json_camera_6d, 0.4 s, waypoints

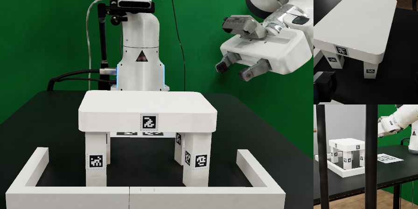R 145 -64 700, -80 58 -17, -36 -24 90, 69. Camera 276, 3 -97 -24
{"arm": {"position": [0.145, -0.064, 0.700], "rotation": [-0.480, -0.779, -0.402, -0.363, -0.241, 0.900], "gripper": 0.069}}

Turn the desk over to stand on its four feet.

{"done": true}
